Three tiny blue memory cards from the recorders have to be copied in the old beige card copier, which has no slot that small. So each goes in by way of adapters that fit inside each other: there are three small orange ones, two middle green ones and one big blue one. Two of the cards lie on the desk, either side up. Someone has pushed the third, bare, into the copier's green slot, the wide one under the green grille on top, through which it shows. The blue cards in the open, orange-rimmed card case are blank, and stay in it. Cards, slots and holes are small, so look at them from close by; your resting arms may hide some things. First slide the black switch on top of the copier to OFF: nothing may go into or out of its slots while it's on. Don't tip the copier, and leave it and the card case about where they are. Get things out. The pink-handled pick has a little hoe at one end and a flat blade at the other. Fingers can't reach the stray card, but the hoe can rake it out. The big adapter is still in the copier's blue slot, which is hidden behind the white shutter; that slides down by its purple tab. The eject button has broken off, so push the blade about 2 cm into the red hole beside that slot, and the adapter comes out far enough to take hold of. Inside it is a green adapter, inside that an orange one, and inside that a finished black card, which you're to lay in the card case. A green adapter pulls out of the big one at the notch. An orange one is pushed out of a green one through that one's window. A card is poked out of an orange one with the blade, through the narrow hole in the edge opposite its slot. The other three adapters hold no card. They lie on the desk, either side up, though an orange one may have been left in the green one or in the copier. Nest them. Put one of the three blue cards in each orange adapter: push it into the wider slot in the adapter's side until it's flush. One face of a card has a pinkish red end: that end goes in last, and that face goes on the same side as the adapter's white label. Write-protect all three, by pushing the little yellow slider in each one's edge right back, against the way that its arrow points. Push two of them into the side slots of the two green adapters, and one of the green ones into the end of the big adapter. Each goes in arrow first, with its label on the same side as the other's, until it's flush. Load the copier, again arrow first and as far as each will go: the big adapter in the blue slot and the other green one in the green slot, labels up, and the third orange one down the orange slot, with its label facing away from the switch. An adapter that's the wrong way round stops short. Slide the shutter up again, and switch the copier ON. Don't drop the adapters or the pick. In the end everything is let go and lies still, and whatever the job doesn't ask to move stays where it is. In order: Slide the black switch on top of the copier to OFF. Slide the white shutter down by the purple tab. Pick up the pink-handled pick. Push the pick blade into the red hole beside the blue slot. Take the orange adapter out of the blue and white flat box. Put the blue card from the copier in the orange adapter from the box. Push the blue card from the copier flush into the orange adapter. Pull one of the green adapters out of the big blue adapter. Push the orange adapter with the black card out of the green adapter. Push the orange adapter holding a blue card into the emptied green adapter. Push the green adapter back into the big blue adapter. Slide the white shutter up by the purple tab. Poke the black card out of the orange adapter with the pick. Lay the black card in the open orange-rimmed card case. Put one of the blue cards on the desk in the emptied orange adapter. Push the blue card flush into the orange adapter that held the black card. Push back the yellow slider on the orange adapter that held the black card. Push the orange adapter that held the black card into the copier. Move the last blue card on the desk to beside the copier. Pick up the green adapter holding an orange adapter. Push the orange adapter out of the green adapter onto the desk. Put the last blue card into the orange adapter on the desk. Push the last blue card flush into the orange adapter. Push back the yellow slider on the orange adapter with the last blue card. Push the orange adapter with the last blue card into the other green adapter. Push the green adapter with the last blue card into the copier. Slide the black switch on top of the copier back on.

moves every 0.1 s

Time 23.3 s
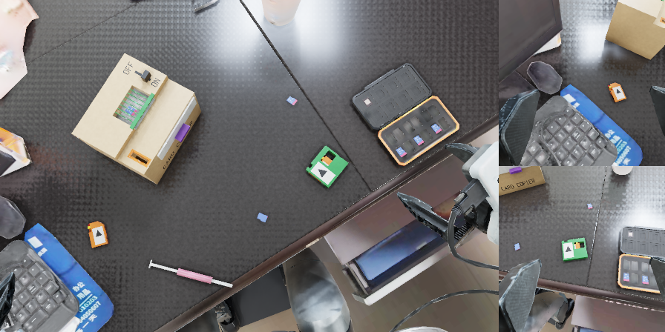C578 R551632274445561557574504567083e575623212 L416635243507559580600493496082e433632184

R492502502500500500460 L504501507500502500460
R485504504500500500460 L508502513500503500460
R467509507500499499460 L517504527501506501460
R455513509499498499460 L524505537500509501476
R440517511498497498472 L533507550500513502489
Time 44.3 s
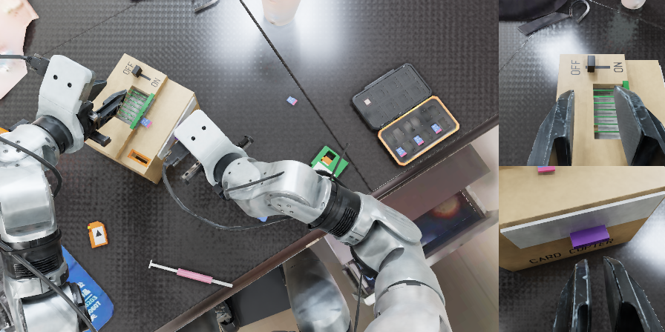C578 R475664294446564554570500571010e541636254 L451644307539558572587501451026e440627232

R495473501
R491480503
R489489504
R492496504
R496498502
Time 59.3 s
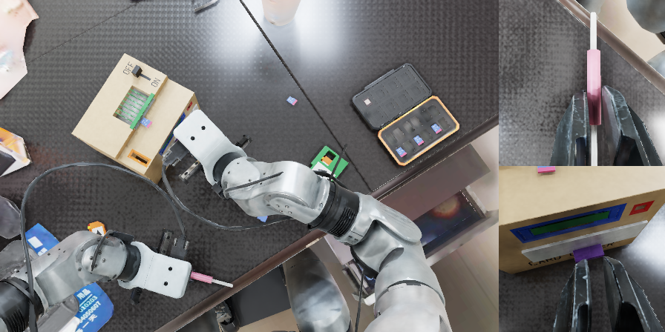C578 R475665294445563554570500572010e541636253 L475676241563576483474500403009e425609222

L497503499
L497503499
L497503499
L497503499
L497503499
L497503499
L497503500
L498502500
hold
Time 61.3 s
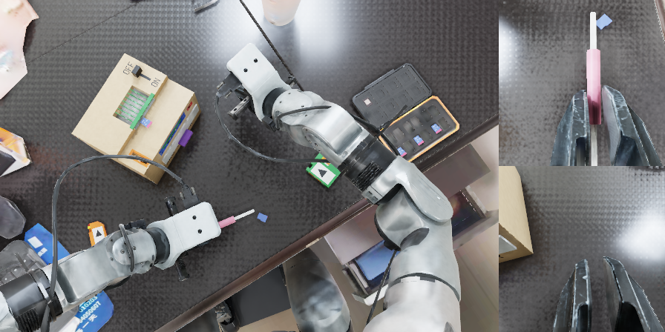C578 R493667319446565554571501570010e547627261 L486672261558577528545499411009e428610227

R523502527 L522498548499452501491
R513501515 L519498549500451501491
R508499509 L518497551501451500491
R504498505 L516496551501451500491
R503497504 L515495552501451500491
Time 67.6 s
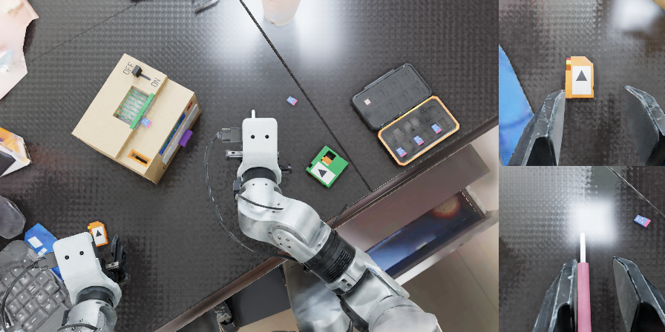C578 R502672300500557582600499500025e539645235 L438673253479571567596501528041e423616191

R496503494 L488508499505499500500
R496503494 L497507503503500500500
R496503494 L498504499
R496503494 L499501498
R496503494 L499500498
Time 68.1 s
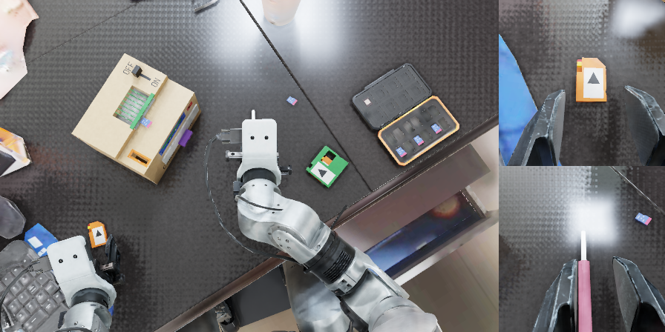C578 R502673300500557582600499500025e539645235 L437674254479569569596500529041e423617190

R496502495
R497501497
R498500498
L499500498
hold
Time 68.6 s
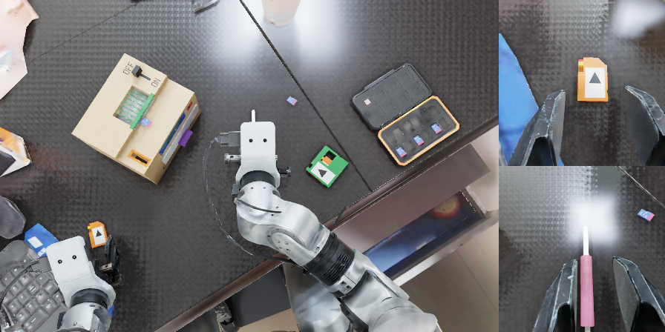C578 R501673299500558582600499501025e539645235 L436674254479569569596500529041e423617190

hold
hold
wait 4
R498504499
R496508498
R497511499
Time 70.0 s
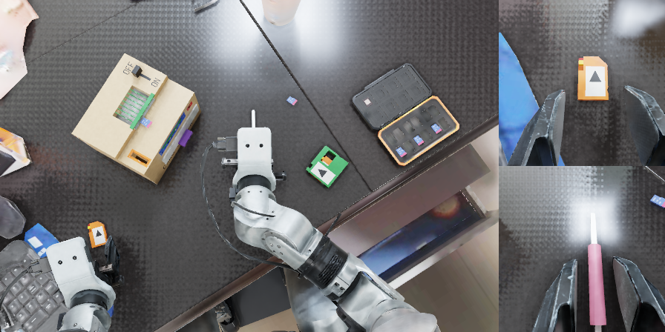C578 R500678298499557582600500501025e538646234 L436674254479569569596500529041e423616189

R500503499
R500502499
R501502499
R501502500
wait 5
R501501500499500499475
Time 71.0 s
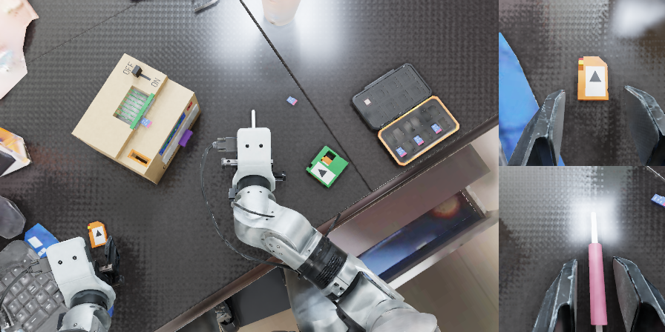C578 R500678298499557582600500501019e537646234 L436674254479569569596500529041e423616189

R501501499499500499475
R500501499499500499487
R500501499499500500491
R500501499499500500491
R499501499499500500491
R500498499
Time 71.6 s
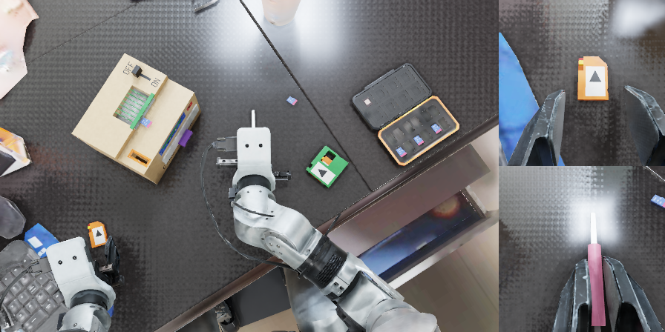C578 R500678299499557582600499501010e537646234 L436674254479569569596500529041e423616189

R500495499
R500495499
R499496500
R499498500
hold
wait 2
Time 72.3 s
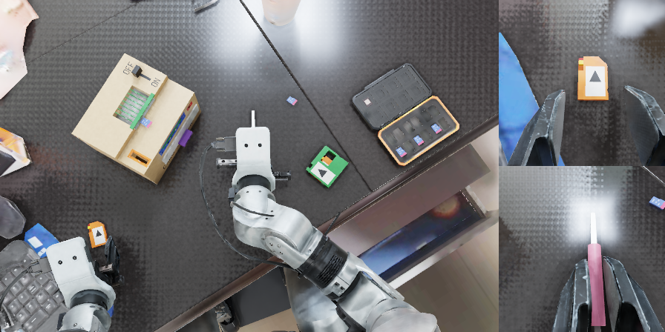C578 R500677298500558581600499502010e537646234 L436674254479569569596500529041e423616189

hold
hold
hold
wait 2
R500492500
R500484500
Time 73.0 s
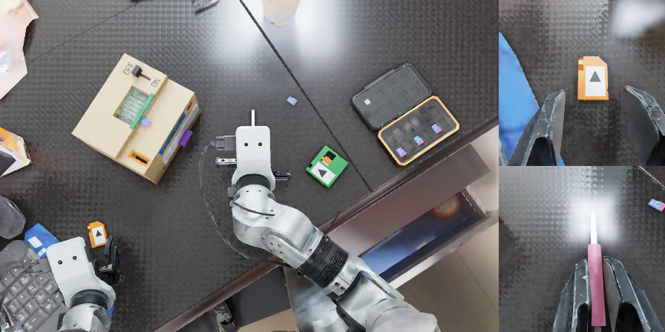C578 R500675298500558581600499501010e539645235 L436674254479569569596500529041e423616189

R496476500501489501490
R492473500500478500490
R487476499500465500490
R480481496499457501490
R481485496499454501490
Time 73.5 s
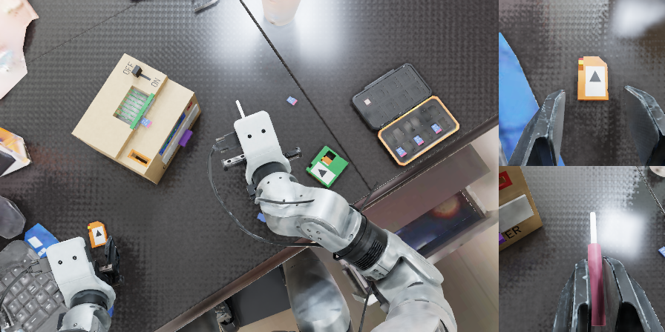C578 R496665299467557575591497542010e549640242 L436674254479569569596500529041e423616189

R480486496498453502490
R483488496498458502490
R486490496498464501490
R491493499499475501490e505486513
R496494503500483501490
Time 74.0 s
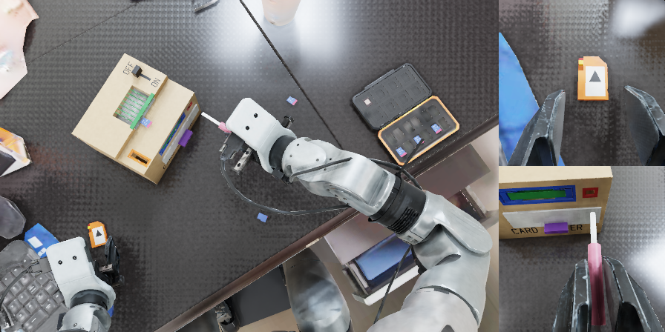C578 R489661296431558543553500585010e558629252 L436674254479569569596500529041e423616189

R500497505500492501490
R503495509
R504497507
R504497507
R504497508
R504497507
R504497507
R504497508
R504497508
R504497508
R504497507
R504497507
R503497507
R503497506
R503497506
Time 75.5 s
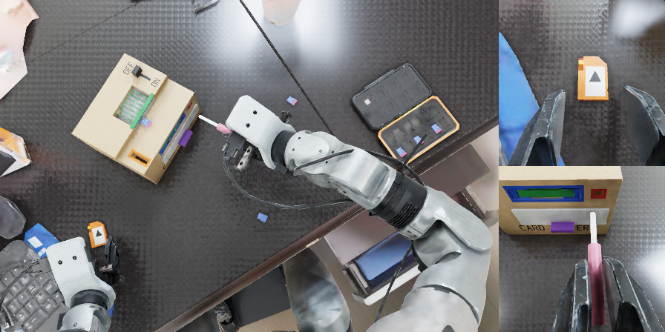C578 R488661296428558539548501588010e558628253 L436674254479569569596500529041e423616189

R503497506
R503497506
R503497506
R503497506
R503497506
R502497504
R501498503
R501499501
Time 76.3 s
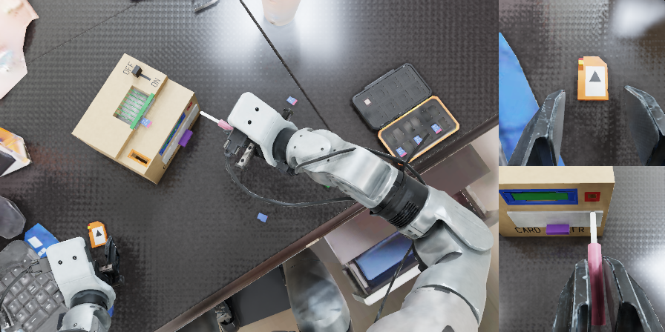C578 R489660297428557540549500587010e558628253 L436674254479569569596500529041e423616189

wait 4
R496500502
R492500504
R489501506
R490504505500500498490
R494505502
R498504500
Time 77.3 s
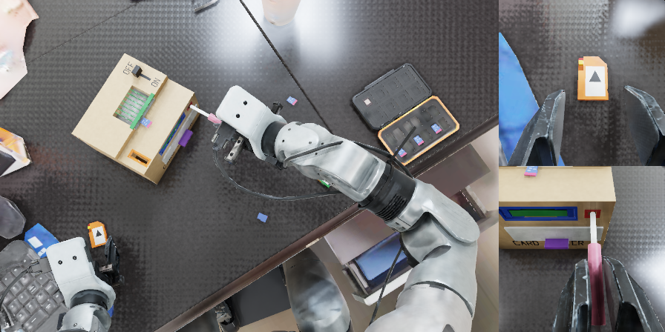C578 R485659300428556541549500587010e555629255 L436674254479569569596500529041e423616189

R500503499
R500503499
R499502499
R499502499
R499502499
R499502499
R499502499
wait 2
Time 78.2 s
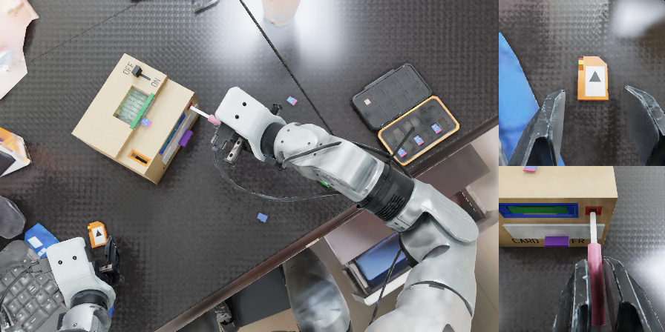C578 R485660299429557540549499587010e554629255 L436674254479569569596500529041e423616189

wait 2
R499500501
R498500503
R496500503
R496501503
R497501501
R498501501
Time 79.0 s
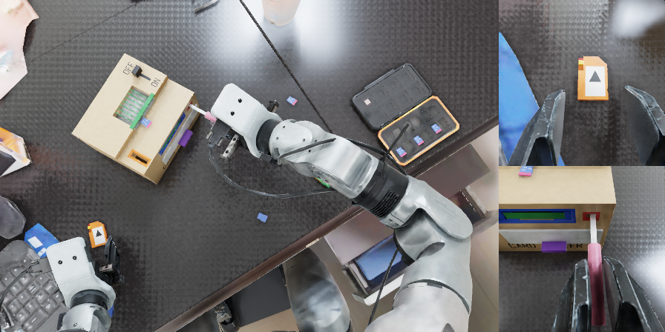C578 R484660301429557541549499587010e553629256 L436674254479569569596500529041e423616189

R496500501
R495500502
R497501502
R497500502
R496500502
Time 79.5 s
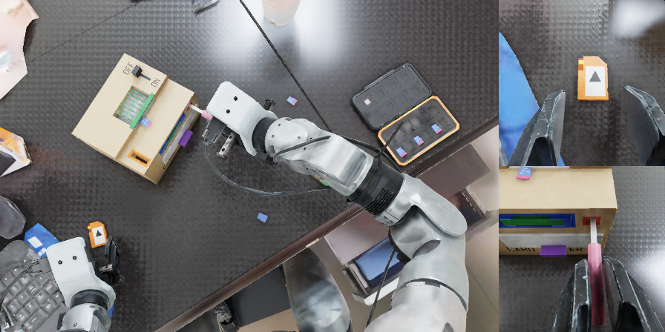C578 R482660302429558541549499587010e551629257 L436674254479569569596500529041e423616189

R495499502
R496500502
R496500502
R496500502
R496500502
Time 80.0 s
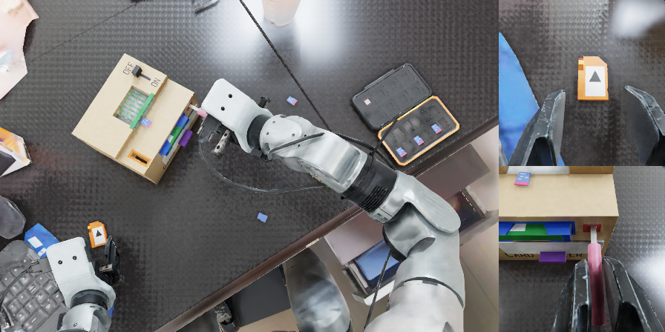C578 R481660303429558541549499587010e550629258 L436674254479569569596500529041e423616189

R497500501
hold
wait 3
R503499497
R508499495
R512499492
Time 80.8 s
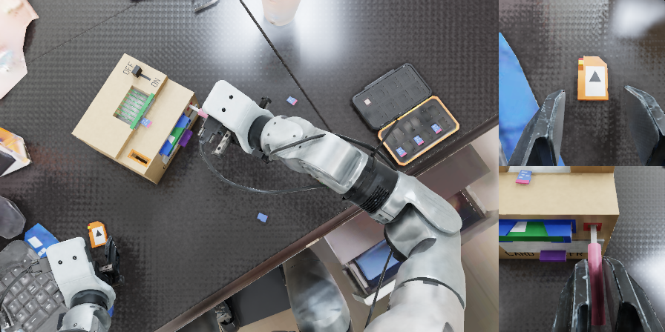C578 R482661302429557541549498587010e551629257 L436674254479569569596500529041e423616189

R514499492
R515499490
R517499489
R516499490
R512496491
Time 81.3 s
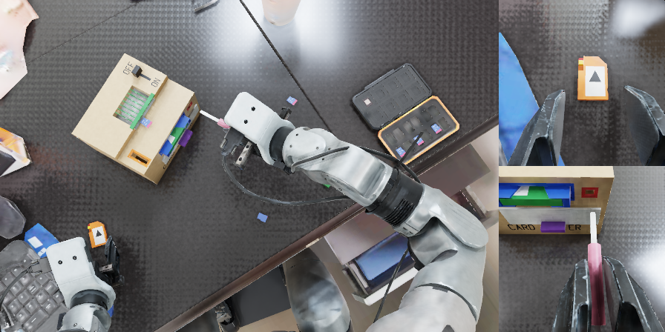C578 R489662298430559541549498587010e557629253 L436674254479569569596500529041e423616189

R506495495
R502495497
R500496499
R500497499
R501498499
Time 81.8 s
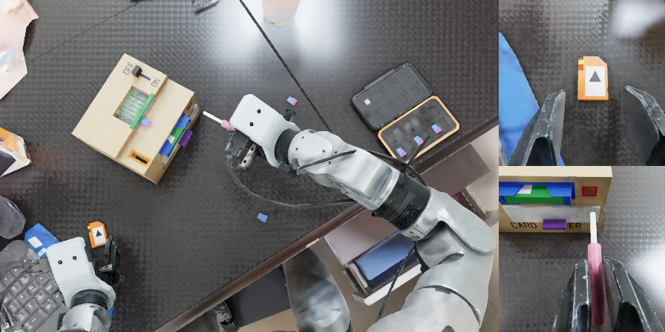C578 R490661298430558541549498587010e559628252 L436674254479569569596500529041e423616189

hold
hold
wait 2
Re506488506
Re508475514
R499502499e507466519
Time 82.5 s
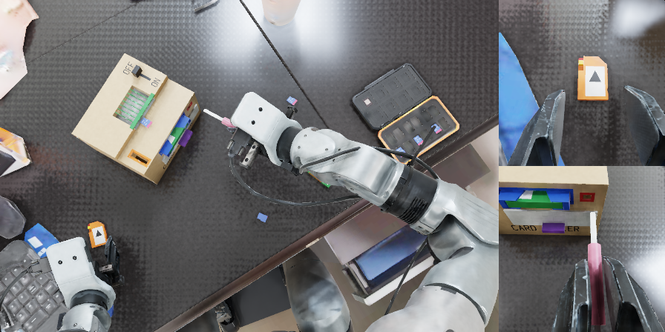C578 R490659298429557541548497588010e560623255 L436674254479569569596500529041e423616189

R499506496e503466519
R500508496497501501490e498466519
R502509496497501500490e494466518
R504510497497502499490e493476513
R507512497496502499490
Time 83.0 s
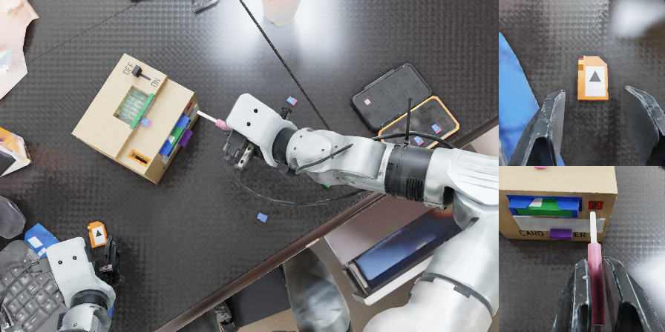C578 R489659297427556540547498588010e559609263 L436674254479569569596500529041e423616189

R507510499497502499490
R505503503
R504501504
R503501504
R502501504
R502501504
R502501503
R502500503
R501500503
R501500503
R501500503
R502500503
R502500503
R501500503
R501501503
R501500503
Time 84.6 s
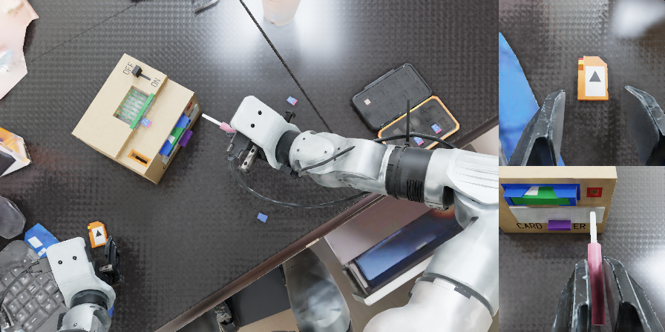C578 R490660297428557540548500588010e559608263 L436674254479569569596500529041e423616189

R501500502
R501500502
R501500502
R501500502
R501500502
R501500502
R501500502
R501500502
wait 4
R501494500 L500495500
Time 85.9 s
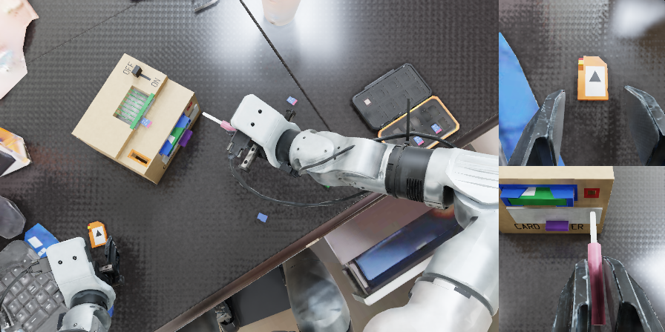C578 R490660297429557540549499587010e559608263 L436674254479569569596500529041e423616189

R501487500 L500489500
R500488499500509500490 L501491501
R498493499499518501490 L501495502
R498506498499530501490 L501504502
R500516498499536501490 L501509502
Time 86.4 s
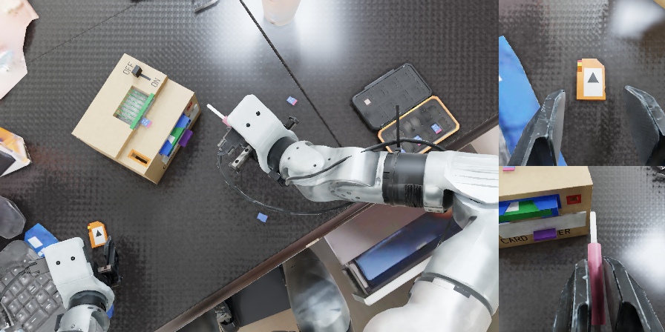C578 R491659297441558556568499573010e557610263 L437673254479569569596500529041e423615189

R501521499499541501490 L499508501
R504520503500543501490 L498504500
R506521504500542501490
R509520505501541500490
R508518505502534499490
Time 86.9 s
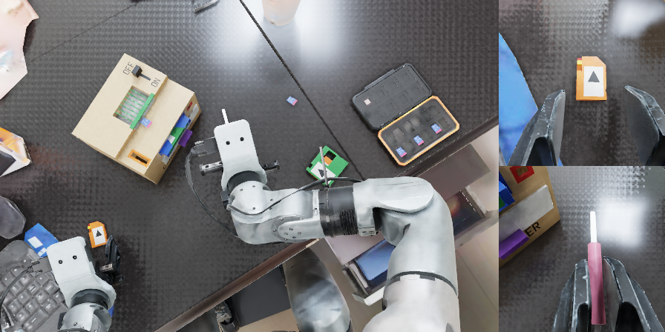C578 R490670296482560578598501521010e544628261 L437674254479569569596499529041e423617190

R506516505502527499490
R506515504502516499490
R504514503502508500490
R502507502502502500490
R498502500
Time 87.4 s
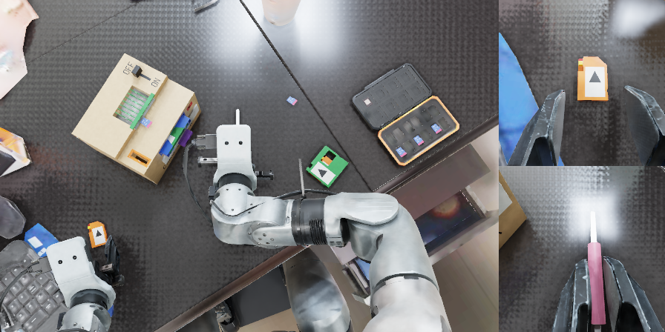C578 R493676298501560580600499500010e537633257 L436674254479569569596500529041e423617190

R497499499
R497499498
R496499498
R497499498
R497499498
R496499498
R496499498
R496499498
R496499498
R496499497
R497499498
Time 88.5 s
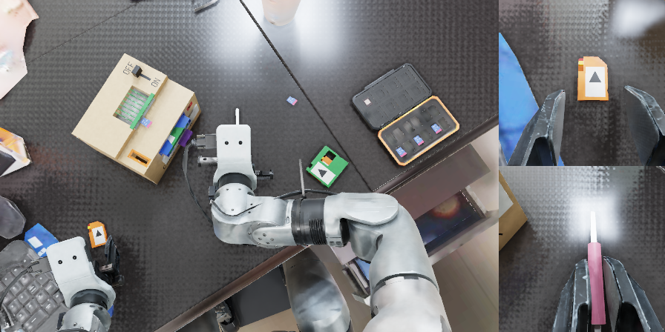C578 R493676298500559581600499501010e537633257 L436674254479569569596500529041e423616190

R497499497
R497499497
R497499498
R497499498
R497500498
R497499498
R497500498
R498500498
R498499498
R498499498
R498499498
R497500497
R497500498
R498500498
R498500498
R498500498
R498502498 L500495500
R498504498 L500489500
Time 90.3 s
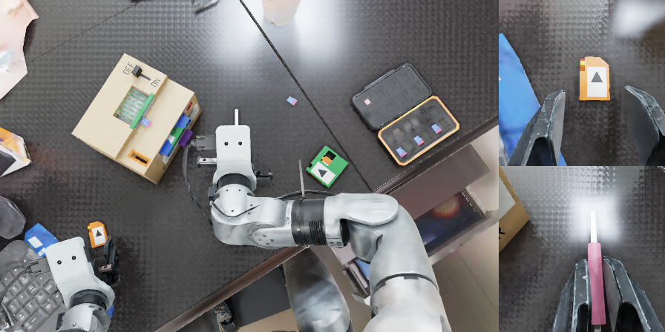C578 R493676298500559581600499501010e537633257 L436674253479569569596501529041e423616189

R498506499 L502490500
R499506499 L503495502
R499504499 L502503502
R499502499 L501509502
R498501498501499500514 L500508502
